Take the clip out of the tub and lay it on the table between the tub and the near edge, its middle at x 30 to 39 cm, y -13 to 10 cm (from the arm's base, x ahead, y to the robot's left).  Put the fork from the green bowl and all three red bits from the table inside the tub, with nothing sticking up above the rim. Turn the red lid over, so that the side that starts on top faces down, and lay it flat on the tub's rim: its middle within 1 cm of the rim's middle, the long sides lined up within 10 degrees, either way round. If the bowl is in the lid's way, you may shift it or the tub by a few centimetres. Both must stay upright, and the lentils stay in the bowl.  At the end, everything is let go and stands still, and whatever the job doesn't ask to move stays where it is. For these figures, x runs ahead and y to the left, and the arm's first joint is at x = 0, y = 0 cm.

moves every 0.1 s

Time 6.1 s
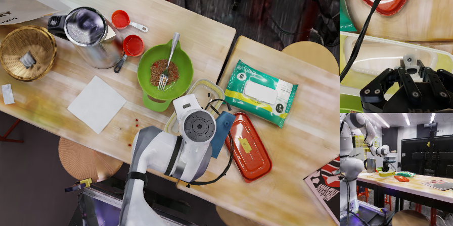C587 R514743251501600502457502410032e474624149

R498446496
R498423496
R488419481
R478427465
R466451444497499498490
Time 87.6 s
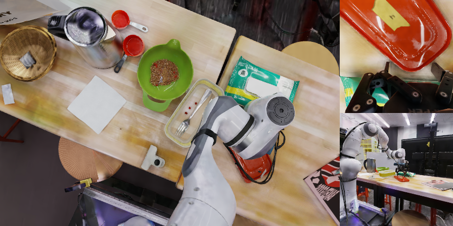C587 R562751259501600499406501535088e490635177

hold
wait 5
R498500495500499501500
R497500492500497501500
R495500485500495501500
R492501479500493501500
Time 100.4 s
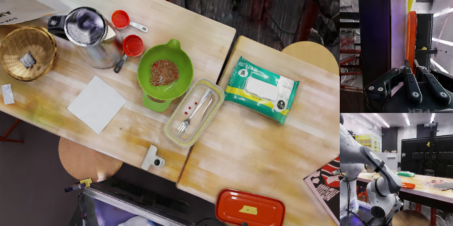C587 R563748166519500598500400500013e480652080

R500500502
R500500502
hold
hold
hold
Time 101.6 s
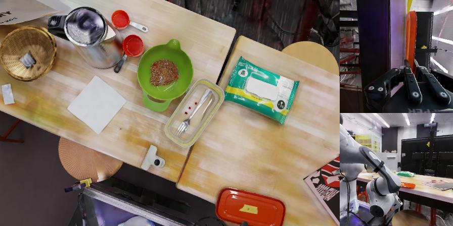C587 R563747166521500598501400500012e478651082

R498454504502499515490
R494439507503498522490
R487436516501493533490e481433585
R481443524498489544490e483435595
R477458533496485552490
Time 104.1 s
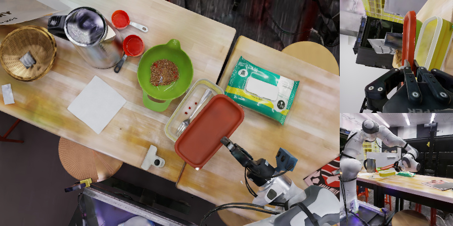C587 R537716243426507567516598508012e499638174

R482523546486492518490e512527538
R486520531491493513490e510522527
R490518520494495509490
R496515510496496506490
R499512506497497505490
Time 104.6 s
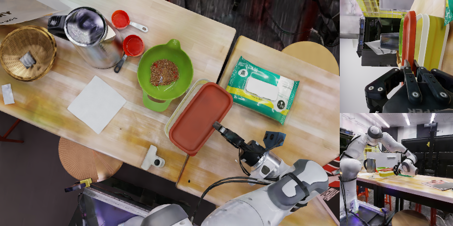C587 R533727252423505563506600499012e502645183

R499508505498497505490
R497505505499497504490
R496501505499497504490
R495497505500497504490
R494495505500497503490
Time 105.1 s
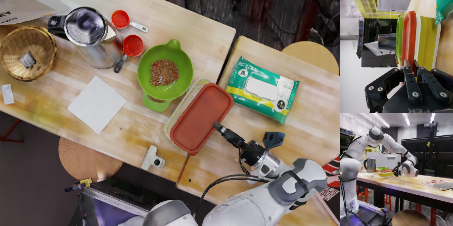C587 R534730252423506563505600498012e504647185

R494495505500497503490
R494495505500497503490
R494495505500497503490
R494495505500497503490
R495495504500497503490
R496495502500497503490
R497496501499498503490
R498496500499498503490
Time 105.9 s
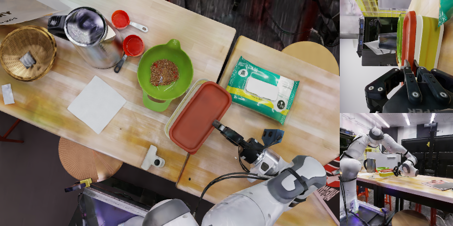C587 R533729253422505562505600498012e504648185

R498496499499499503490
R498496499499499503490
R498496499500499503490
R498496499500499503490
R498496499
R498496499
R498496499
R499497499
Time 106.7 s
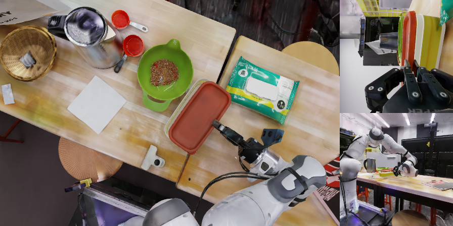C587 R533729253421504562503600498012e504648186

hold
hold
hold
hold
hold
hold
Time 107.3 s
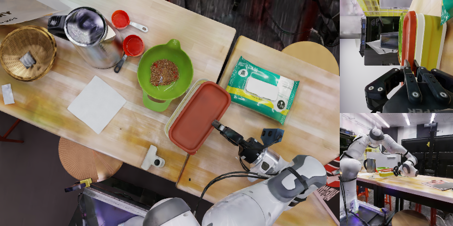C587 R533728253421503561502600498012e504648186

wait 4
R501500501
R502500502
R502500502
hold
hold
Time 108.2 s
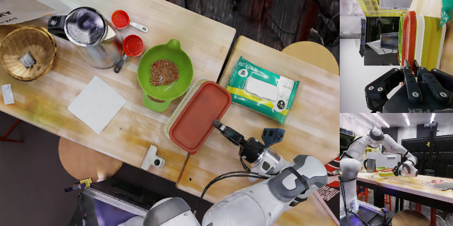C587 R533728253421503561502600498012e504648186

hold
hold
hold
R500500500500500500524
R500500500500500500524
R500500500500500500524
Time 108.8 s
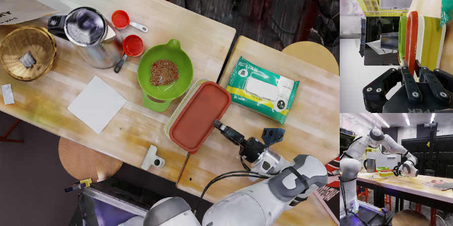C587 R534728253421503561502600498025e505649186

R500500500500500500515
R500500500500500500507
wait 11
R505502495499499499500
R510503491
R515504485498498498500
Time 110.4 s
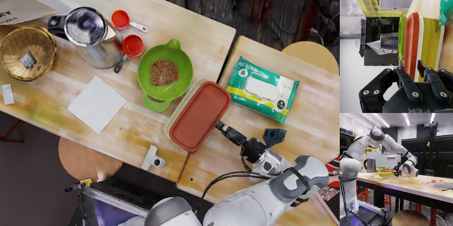C587 R535728253421503562503600498036e505649186

R518506481498497498500
R515506479498496498500
R511507480498495497500
R506506483498495497500
R502506486499495497500
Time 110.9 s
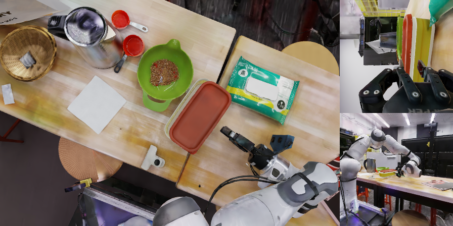C587 R541729247421505561503600496036e509651186

R495505492499496497470
R490504496500496498470
R484503501500497498467
R478503505500497498476
R475503507500497498485
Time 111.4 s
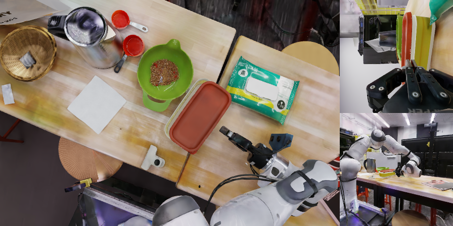C587 R539730248419505559503600496003e508651186

R474503508500498498494
R477503507
R480502506500501497500
R484501505501502496500
R487500504501502496500
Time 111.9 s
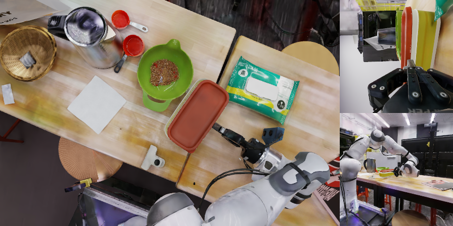C587 R534731251418505556502600495000e506651188

R489499503501503496500
R491499502501503497500
R492499501501503497500
R493500501501503497500
R493500501501502497500
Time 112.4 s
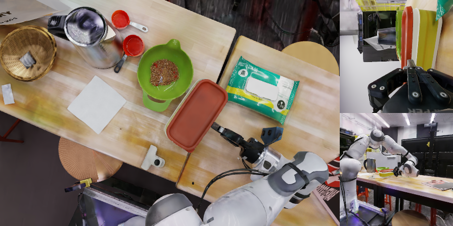C587 R533731251418505556502600495000e505650188

R493500501501502497500
R493500501501502497500
R493500501501502497500
R493500501501502497500
R493500501501502497500
R494499501501502497500
R495499501501502497500
R497499500
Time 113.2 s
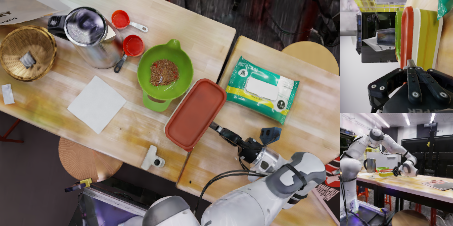C587 R531731252419507558504600495000e504649187

hold
hold
hold
hold
hold
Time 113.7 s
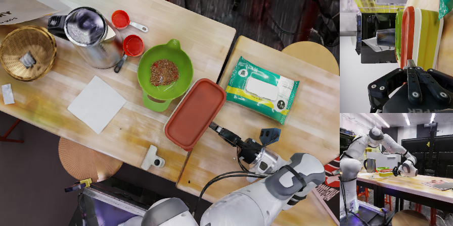C587 R531730251419507559505600496000e503648186

hold
hold
hold
hold
R513495490500499500518
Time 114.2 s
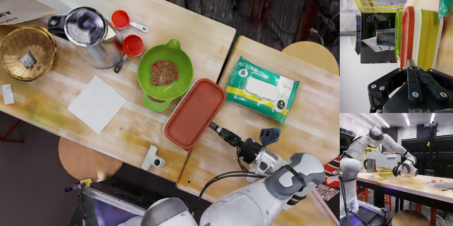C587 R531730251419507559506600496001e503648186

R526491481500499500518
R533480476500499500540
R535470473500498501540
R529470477500497502540
R522473482499497503540
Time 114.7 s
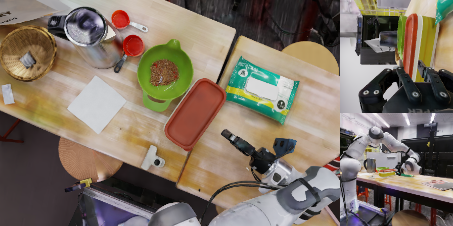C587 R541724245421508561508600497041e506647183

R512482489498496503540
R506489493498496503540
R502493495498495503534
R501495496498496504525
R501495496498496504517
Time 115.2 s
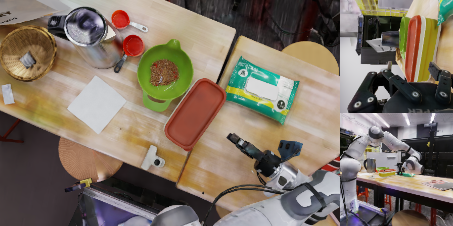C587 R543722244421508561508600498084e506647182

R501495496498496504508
R502495496498496504500
R502496496498496504500
R502496496498496503500
R502496496498496503500
R502496496498496503500
R502496496498496503500
R502496496497496503500
R503497496498497503500
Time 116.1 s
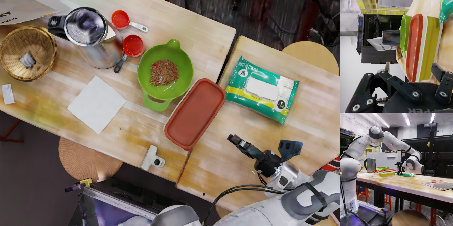C587 R543720243420508560508600497088e506647182

R503499497498498503500
R502501498499498502500
R502502498
R502502499
R502502499
R502502499
R502502499
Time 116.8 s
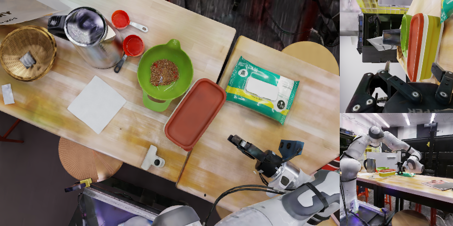C587 R543720243420508559507600496088e507647182

R502503499
R502503499
R501502499
hold
hold
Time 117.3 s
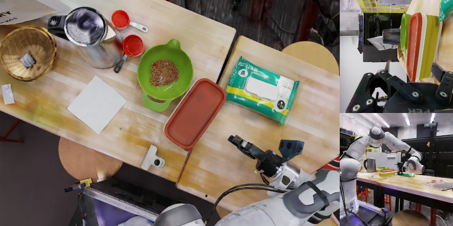C587 R543721243419507558506600496088e508648182

hold
hold
hold
hold
hold
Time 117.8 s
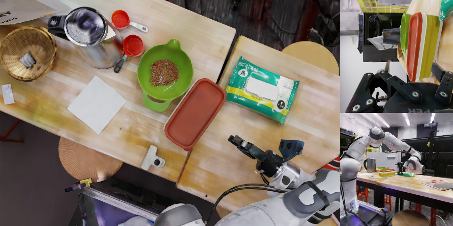C587 R543721243419507558506600496088e508648182

hold
hold
hold
hold
hold
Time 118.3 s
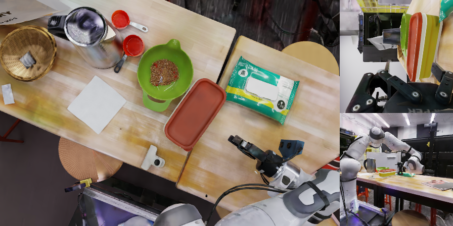C587 R543721243419507558506600496088e508648182

done
